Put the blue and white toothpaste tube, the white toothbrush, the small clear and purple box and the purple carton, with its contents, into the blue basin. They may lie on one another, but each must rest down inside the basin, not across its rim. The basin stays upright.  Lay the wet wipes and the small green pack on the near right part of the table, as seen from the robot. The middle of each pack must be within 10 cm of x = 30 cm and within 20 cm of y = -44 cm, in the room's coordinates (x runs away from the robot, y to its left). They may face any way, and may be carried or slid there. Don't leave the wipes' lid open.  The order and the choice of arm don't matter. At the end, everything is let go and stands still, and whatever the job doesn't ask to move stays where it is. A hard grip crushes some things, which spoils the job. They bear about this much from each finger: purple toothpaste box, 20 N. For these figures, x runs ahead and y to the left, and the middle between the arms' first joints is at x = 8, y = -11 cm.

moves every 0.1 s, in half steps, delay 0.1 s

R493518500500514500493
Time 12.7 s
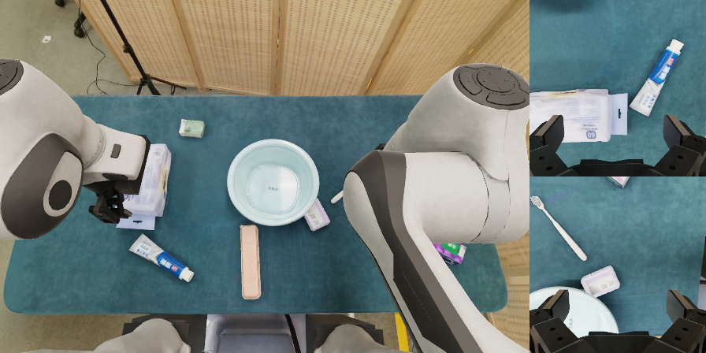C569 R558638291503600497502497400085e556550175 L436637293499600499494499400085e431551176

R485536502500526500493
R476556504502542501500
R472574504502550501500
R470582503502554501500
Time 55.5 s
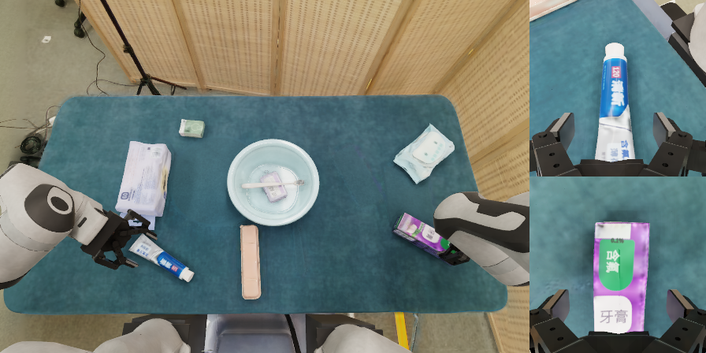C569 R624693279500600500448500414085e571545224 L426688271550582471450500413068e421544218

hold
hold
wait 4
L509512494
L516526489
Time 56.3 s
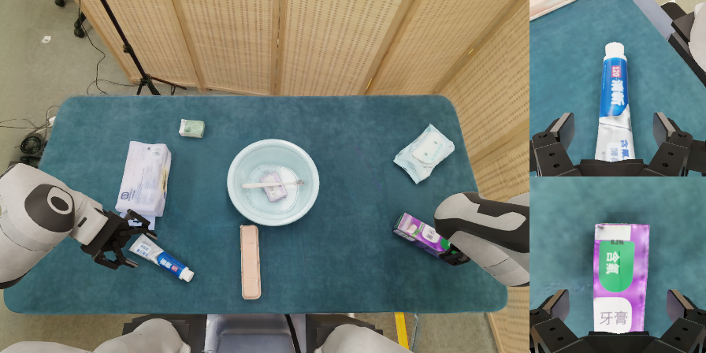C569 R624693279500600500448500414085e571545224 L426688271550582471450500413068e421544219

L530550479
L541570469
L540578466
L534576465495504504500
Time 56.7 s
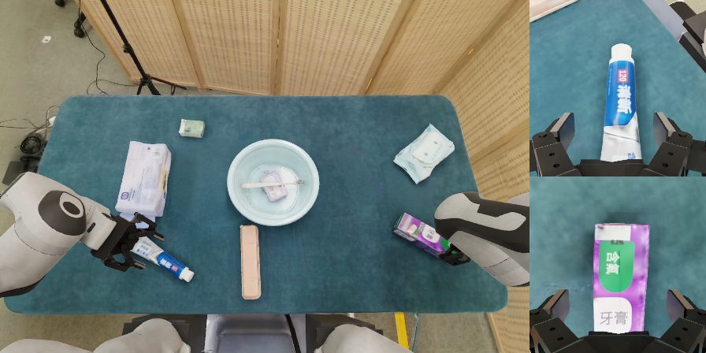C569 R624693279500600500448500414085e571545224 L431693270552582474452503412068e422544223

L523564470494504506500
L516552477495504504500
L510534485496504502500
L504520490
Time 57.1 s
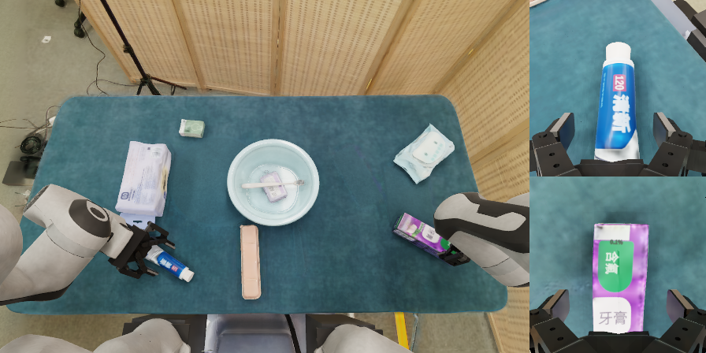C569 R624693279500600500448500414085e571545224 L435702266551582473452501412068e426545233

L501510494
L501506498
L502504501499502502460
L502504501499502502460
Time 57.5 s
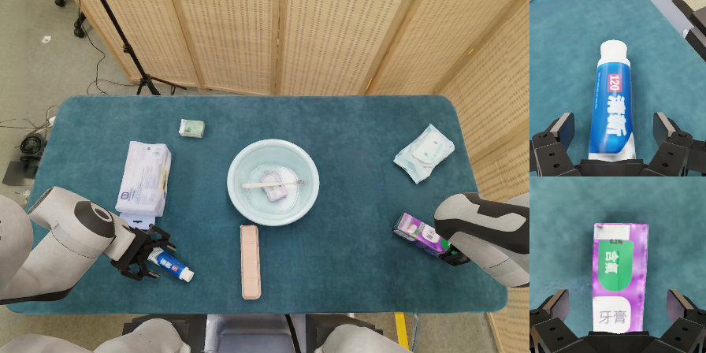C569 R624693279500600500448500414085e570545223 L435703265550582472451500413066e428546235

L502504501499502502460
L500504500499500502460
L500502500499500502460
L498502499500500500463
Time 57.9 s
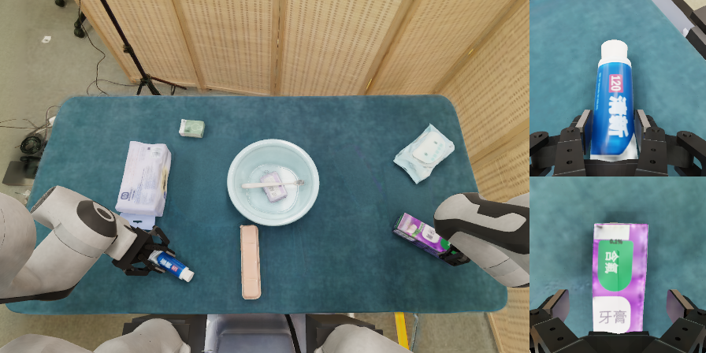C569 R624693279500600500448500414085e570545223 L436703265550582472450500413034e428546236

L499500497500500500470
L499500497500500500470
L499500497500500500470
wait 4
L504490490
L508478484
L511450483
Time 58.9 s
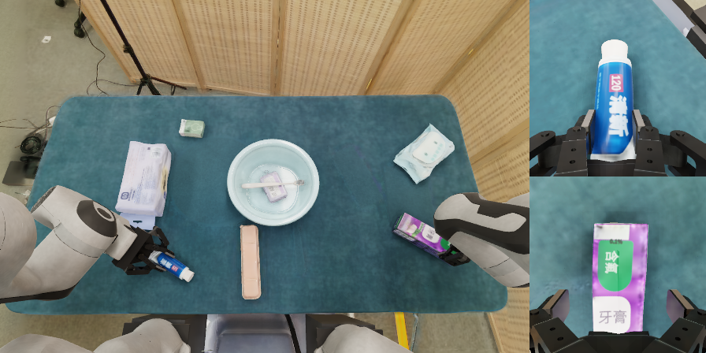C569 R624693279500600500448500414085e570545223 L436703265550582472450500413030e428546235

L514422485
L523388505501494498490
L537364521503492495490
L546356536506492494490
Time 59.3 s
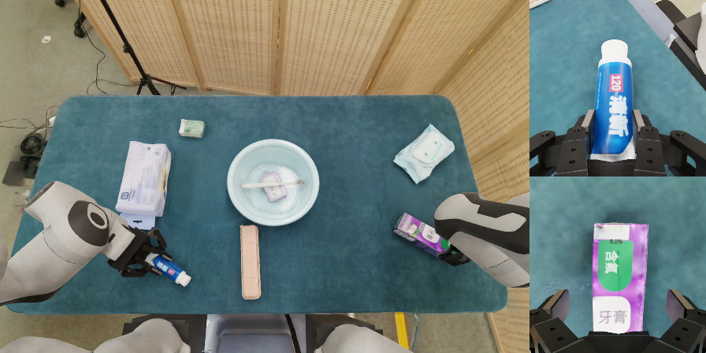C569 R624693279500600500448500414085e570545223 L436696263547582468448497415030e424544224

L551360543505492496490
L545384537504494498490
L533406530
L518438513
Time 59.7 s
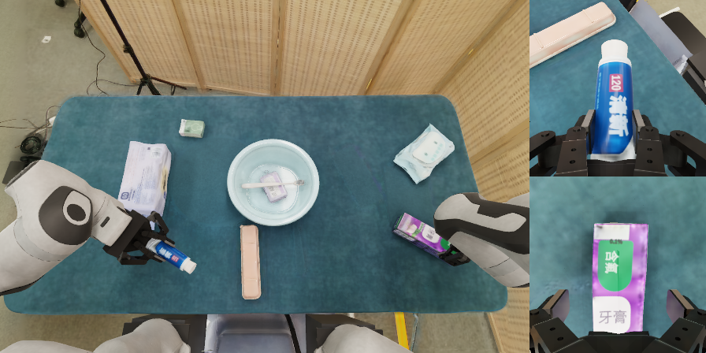C569 R624693279500600500448500414085e570545223 L443679270550582472450501413030e420544203

L506462501
L500476496
L497482493
L497482493
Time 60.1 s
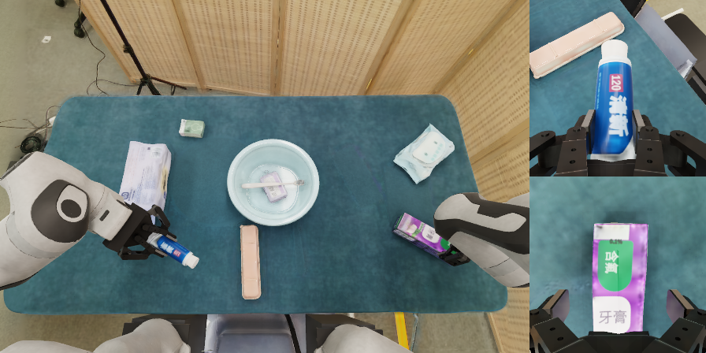C569 R624693279500600500448500414085e570545223 L444675272550582473450502413030e419545199

L498484496
L498486499
L499492502
hold
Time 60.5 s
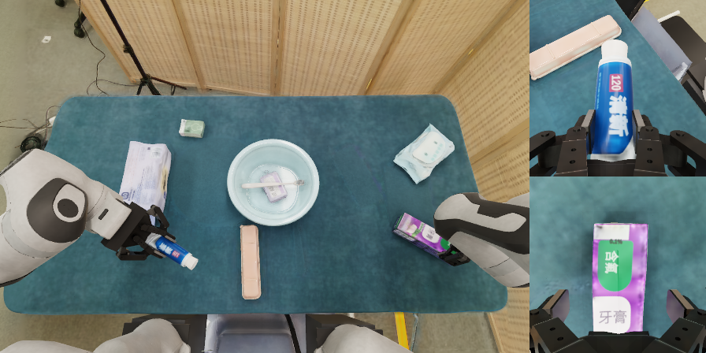C569 R624693279500600500448500414085e570545223 L444673271550582472450500413030e419545197

hold
hold
hold
hold
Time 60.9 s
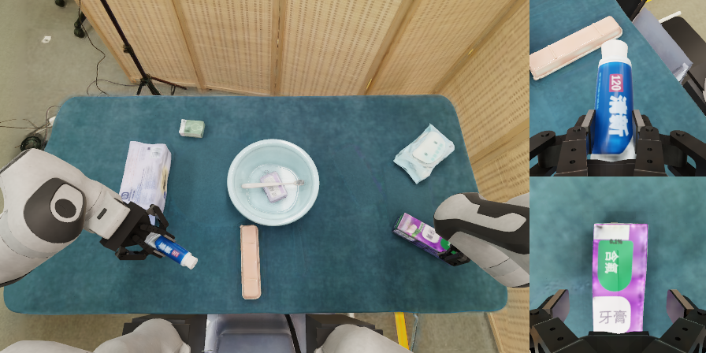C569 R624693279500600500448500414085e570545223 L444673272550582472451500413030e419545196

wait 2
L516502512500498500490
L532502525500494500490
L555502544500488500490
L575502561499482502490
L580506569499482502490
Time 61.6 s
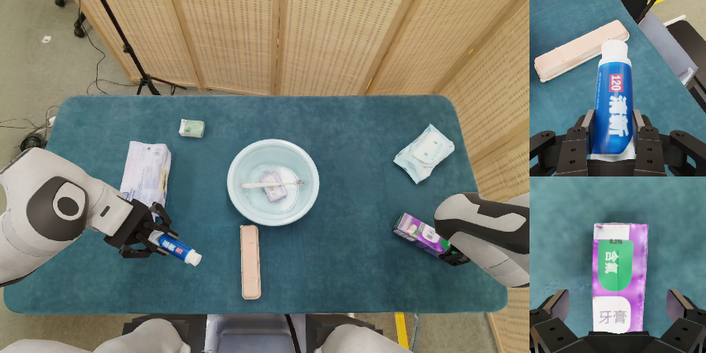C569 R624693279500600500448500414085e570545223 L448672274552581474454501411030e419545198

L582508572500482504490
L581510574500480504490
L583510575500480504490
L561510557501484503490
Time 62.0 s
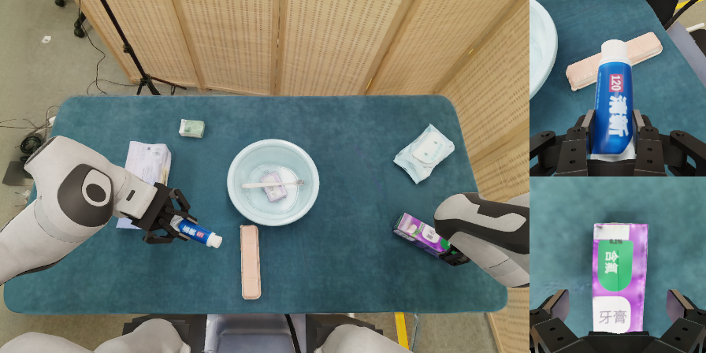C569 R624693279500600500448500414085e570545223 L459672283554581478462501407030e420544205

L563510558501484503490
L565508562499482502490
L576508571501480503490
L561508557501484503490
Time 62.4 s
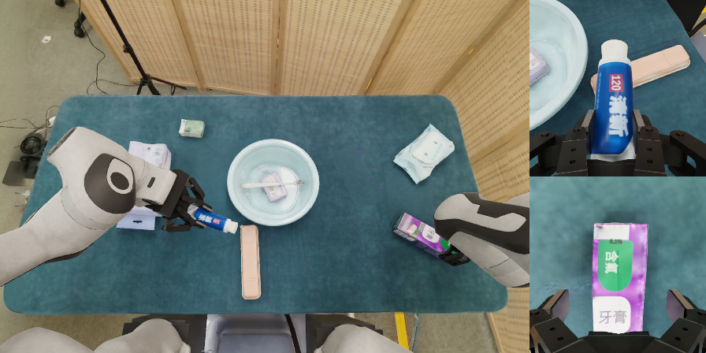C569 R624693279500600500448500414085e570545223 L468671290556581482469500405030e423543211

L565510559500484504490
L568510561500482504490
L576510571501478503490
L564510556501484503490
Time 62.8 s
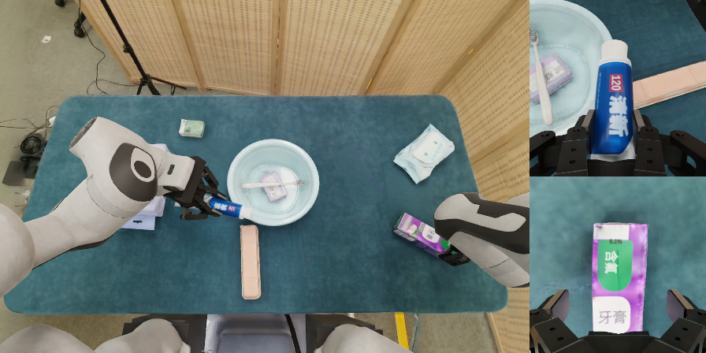C569 R624693279500600500448500414085e570545223 L476671297557581486476500403030e427543217

L566512557501484503490
L569512564501482503490
L578510572501478503490
L563510558501482503490
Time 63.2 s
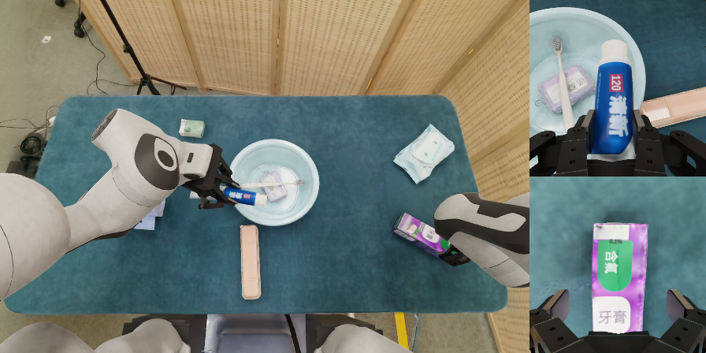C569 R624693279500600500448500414085e570545223 L485671305558581490483499401030e432543223

L567510558502482504490
L570510562502480504490
L579508570501478503490
L564510556501482503490
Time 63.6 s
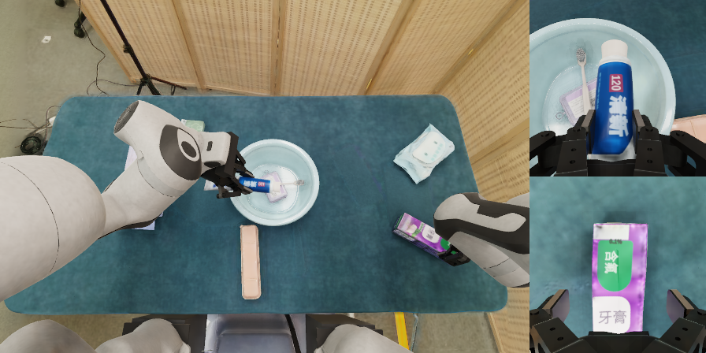C569 R624693279500600500448500414085e570545223 L494671312558581494491499400030e437544228

L566512560501480503490
L569514564502478501490
L579512570502476501490
L564512556503482502490
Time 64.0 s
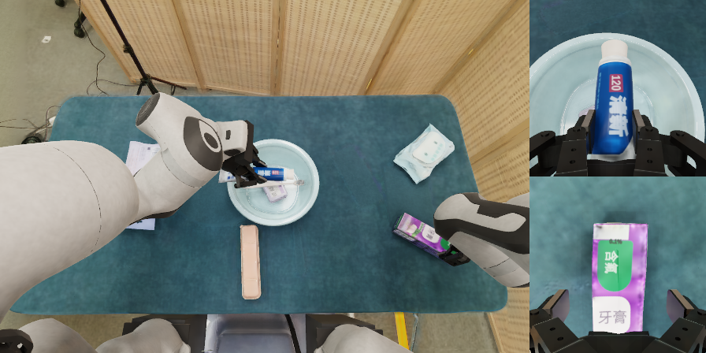C569 R624693279500600500448500414085e570545223 L503671319558581498498499400030e442546233

L555538548502484504490
L545556542501486503490
L538568538501486503490
L529556530503490502490
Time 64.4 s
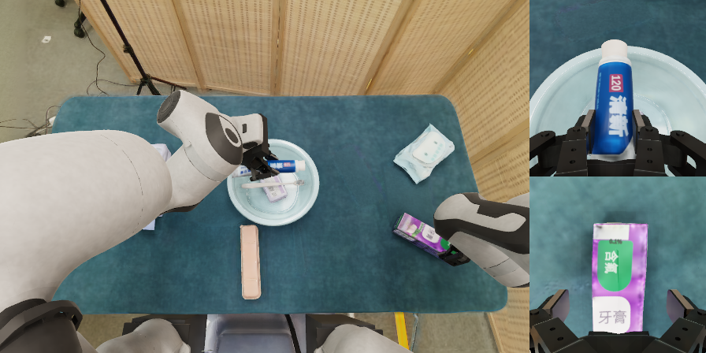C569 R624693279500600500448500414085e570545223 L510675325558581501505498400030e448549239

L520552524505494503490
L514546518506498501490
L511542516506498501490
L509538515507498500490
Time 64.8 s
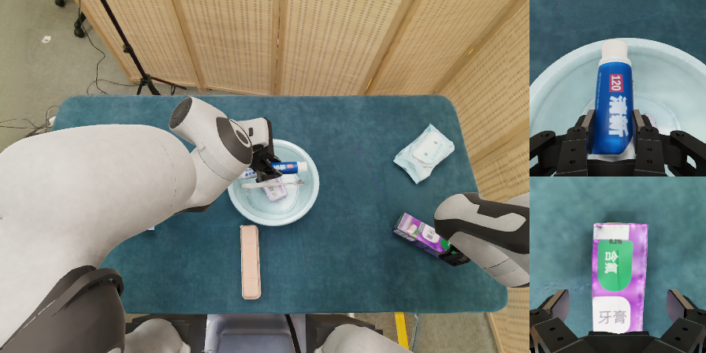C569 R624693279500600500448500414085e570545223 L512682326557582501507497400030e452552244

L508534514507498500490
L507526511506498501490
L507522511506498501490
L506522513508498503490
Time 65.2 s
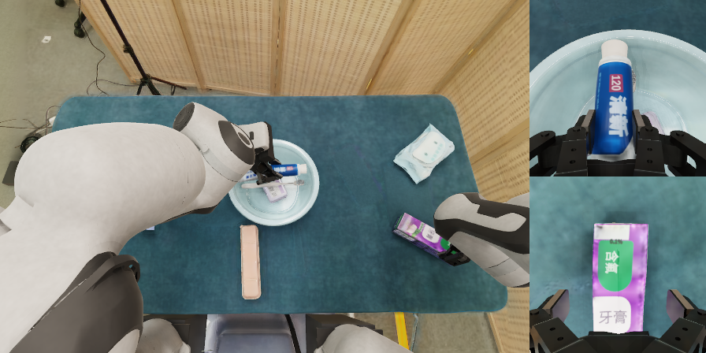C569 R624693279500600500448500414085e570545223 L512686326558582501507496400030e454554247

L506524513509498501490
L504526512506498501490
L505522510506500501490
L504516512506500501490
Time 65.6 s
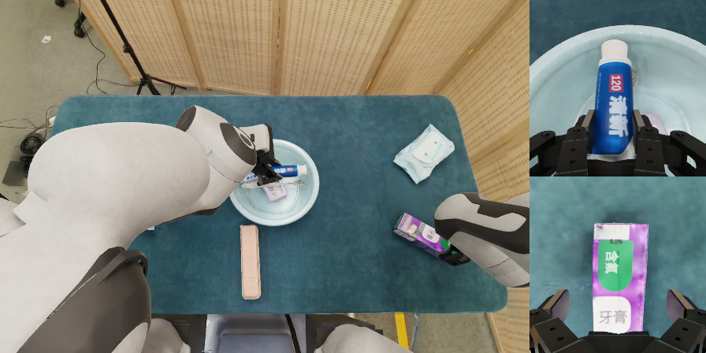C569 R624693279500600500448500414085e570545223 L513688327557582502508497400030e455555248

L504510512507498500490
L504508512507498500490
L503506511506498501490
L501506510
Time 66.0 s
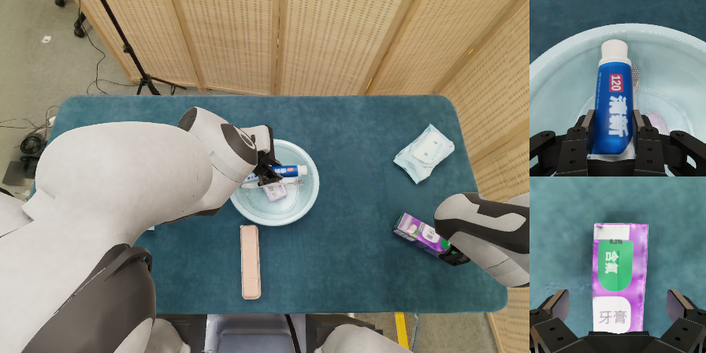C569 R624693279500600500448500414085e570545223 L513689327558582503508498400030e456555248

L500504507503500502518
L500504504503500499518
L498502503500500500518
L497500501500500500512
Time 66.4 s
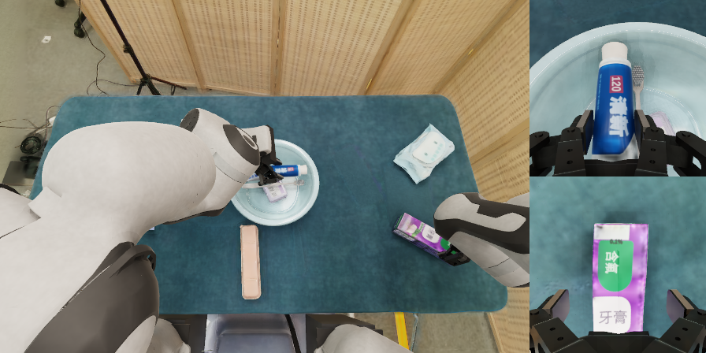C569 R624693279500600500448500414085e571545223 L513690328557582504508500400041e456556249

hold
hold
L500502496
L500502496
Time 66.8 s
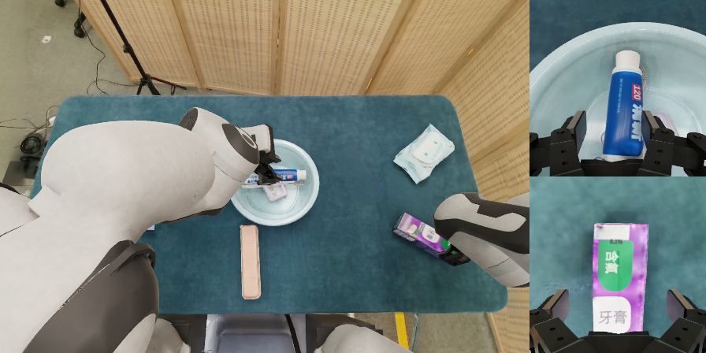C569 R624693279500600500448500414085e571545224 L513690329557582505508500400048e456556249

L500502496
L500502496
L500502496
L499502497
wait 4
R492516505500502500500 L499480497
R485532509500504500500 L499462497
R478546512 L496432500
R477556518 L494404501
R479552518 L491404499
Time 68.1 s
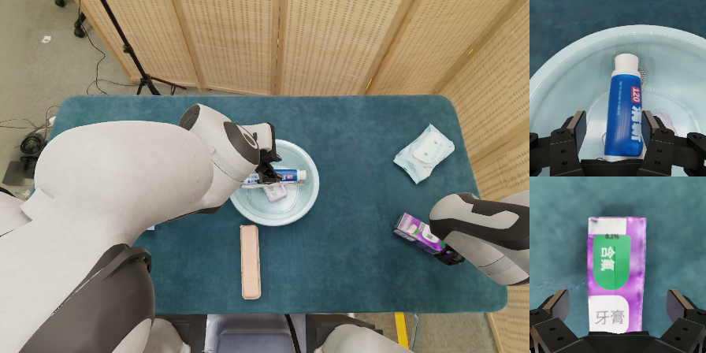C569 R622696279499600498448498415085e572546226 L513687329556583504506501400048e455555248

R483546516 L468414506497496501530
R489538514 L445432513496498507530
R493526515 L440450512495500508527
R497516512504504498500 L429466519494500510518
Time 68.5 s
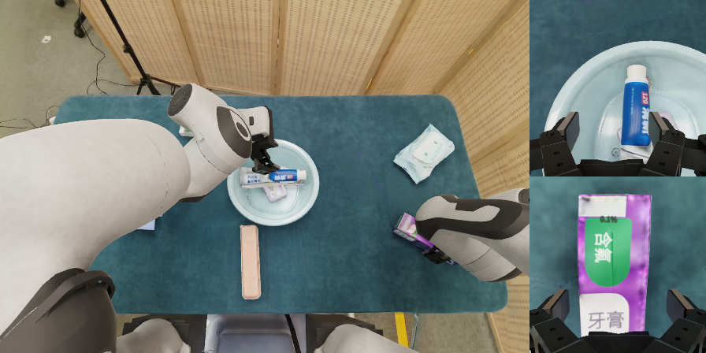C569 R619703280499600498448497415085e575548232 L509675333554584506506503400064e450551243

R500508512504504498500 L424478528493500512510
R501504510504504498500 L426484532494500513500
R502502508505502496500 L424486540494500513500
R503502507505502496500 L423488544494502513500
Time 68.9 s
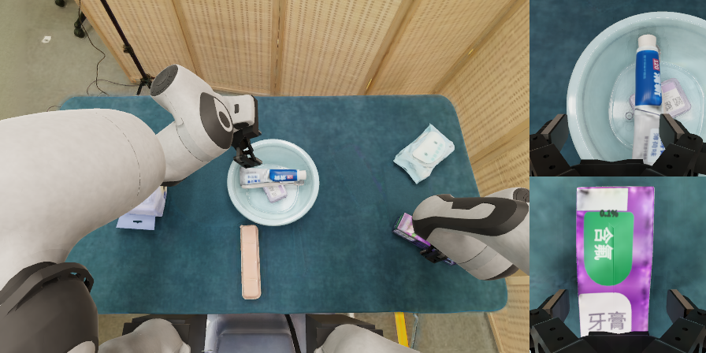C569 R618704281499600497447497415085e576549234 L498673338547588504503503400078e447550242

R503502507 L427492546494502513500
R501502503504502498465 L424498550493500515500
R499502497503502499465 L422502553495500516500
R500502496502500501469 L426504551495500516500
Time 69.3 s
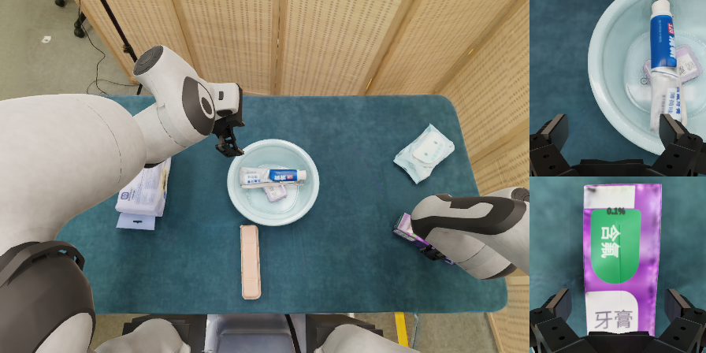C569 R619704282500600499446499416077e576549234 L486672344540592504501504400078e446550244

R499500494500500500478 L425504552495500516500
R499498494500498500487 L422502553494502517500
R499498497 L425502552493500515500
L423502556493500515500
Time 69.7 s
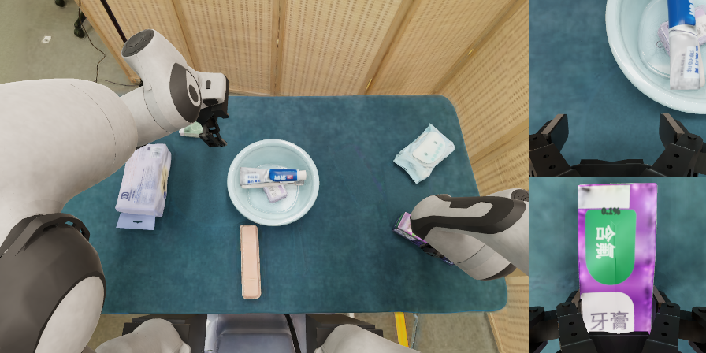C569 R618704282500600499445499416050e576549235 L474672351532595503498504400078e445552248

L420502556495500516500
L421502555494500517500
L421506555494502517500
L420508556496502518500
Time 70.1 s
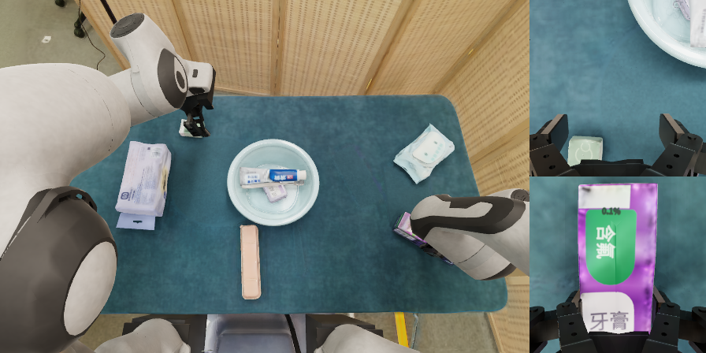C569 R618704282500600499446499416050e576549235 L462673359524597502495503400078e445555253

L424510554496500518500
R499480497 L422522553496502518500
R499462497 L423532551495502520500
R498454499 L434534546496502518500
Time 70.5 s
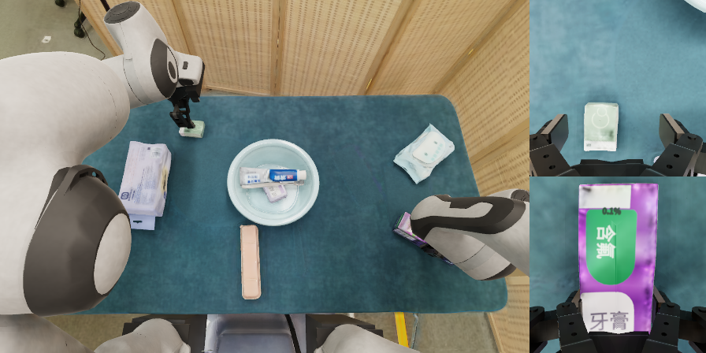C569 R619704282500600499446500416050e576549234 L451674366514599502493503400078e446559259

R496430500 L448546538496502518500
R490410501 L460556530497504517500
R488398500 L468560525497504517500
R476394504 L477558521499502513500
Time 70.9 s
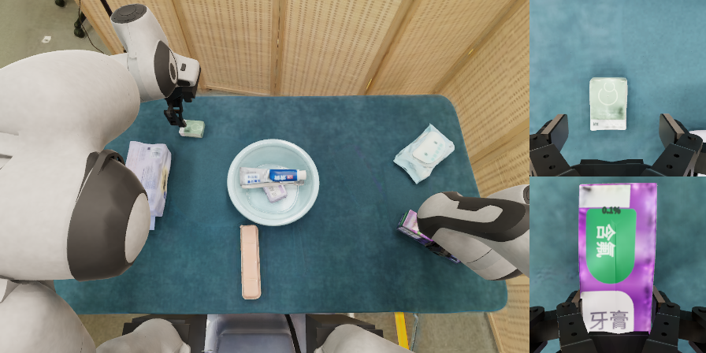C569 R619697283500600500448500415050e572546228 L444681370506600500490500400078e447564264

R467400503 L484550518501500510500
R463414503 L488538516501498506500
R464428501498506499500 L492528514
R469442500497506498500 L495518511
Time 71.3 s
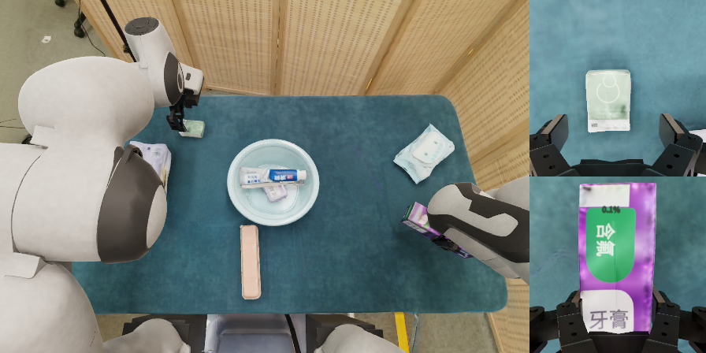C569 R615684284499600501448500414050e564543216 L442690371501600499489499401078e449568269

R475454499497506498500 L497514512
R479462499497506498500 L498510511
R482468498497506498500 L498510511
R485472498495506497500 L498508511
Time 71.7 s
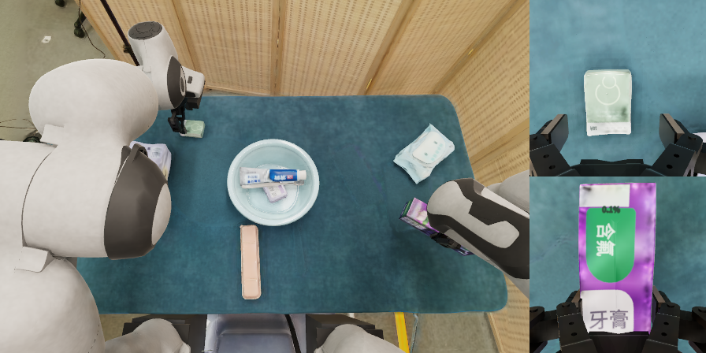C569 R612678285499600502449501414050e559543210 L442692371500600499489499401078e450569270

R485472498494506499500 L497508512
R485472498494506499500 L497508512
R487472499497506498500 L497508512
R491476499497508498500 L498506511
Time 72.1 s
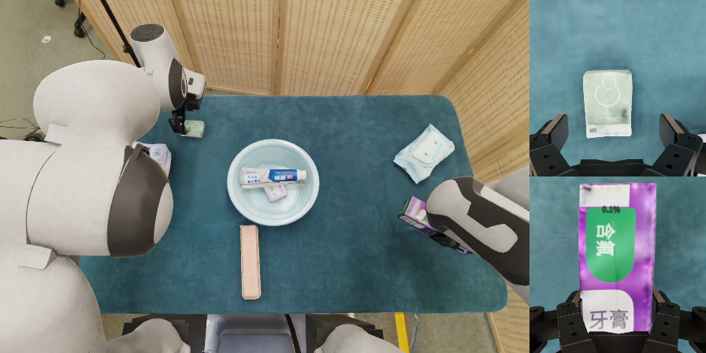C569 R610676285499600501449500414050e558543208 L442693371500600499488499401078e450570270

R494480499497508498500 L498504511
R495486497497508498500 L498502511
R496488495495506497500 L497500512
R496490495495506497500 L497500512
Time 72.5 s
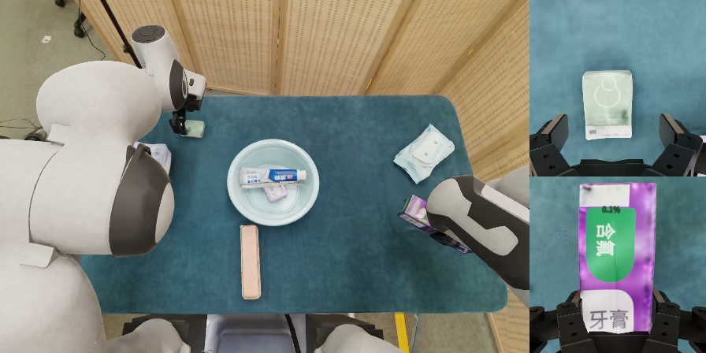C569 R609675286499600501449501414050e557543206 L442694371499600499488499401078e450570270

R499490497497506498500 L496500510
R501490498 L499500506
R504494498
R506496499
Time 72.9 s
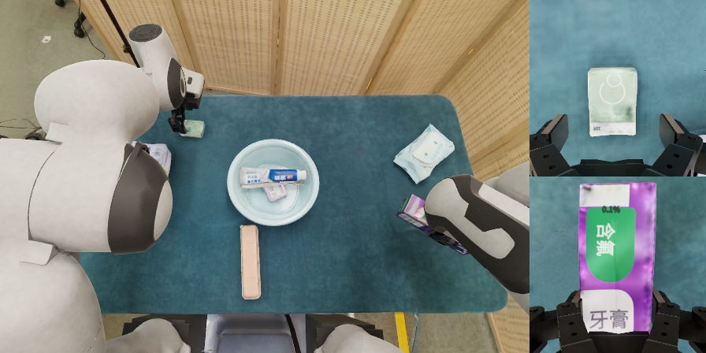C569 R608674285500600500447500415050e556543205 L441694372500600500490500401078e450570271

R506500499
R504502500
R504502500
R504502500
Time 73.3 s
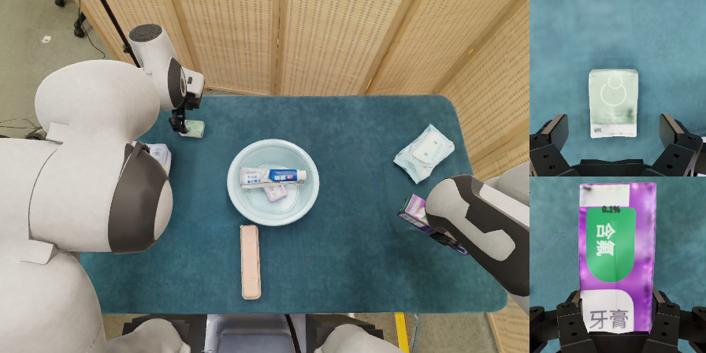C569 R609673285500600500446500416050e556543205 L441694372501600500490500401078e450571271

hold
hold
hold
hold
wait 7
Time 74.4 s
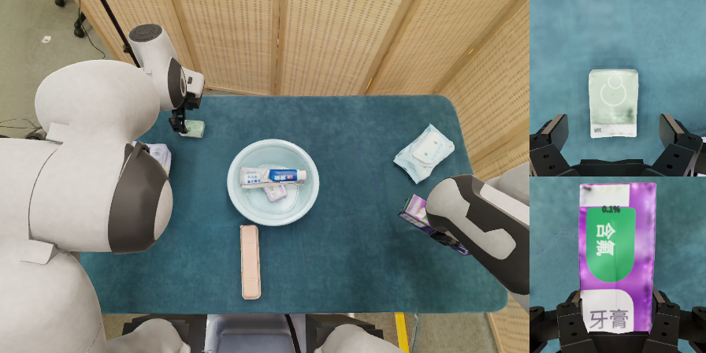C569 R609674285500600500446500416050e556543205 L441694372501600500490500401078e450571271

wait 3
R478500505500496500500
R458500511500492500500
R432500519500486500500
R408498523500484500500
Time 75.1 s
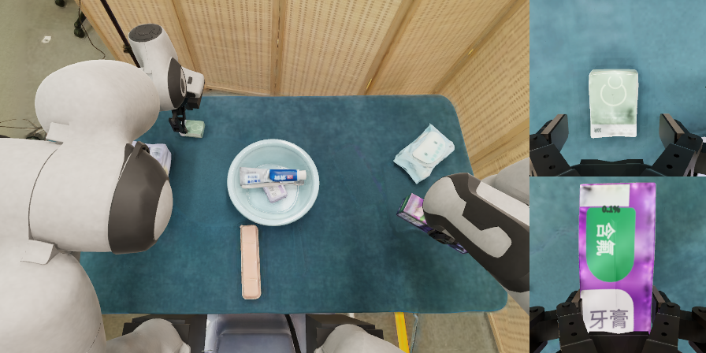C569 R607674286500600499448500414050e556543205 L441694372501600500490500401078e450571271

R396498523502484501500
R387496522502488504500
R387494519503490502500
R388494517503490502500
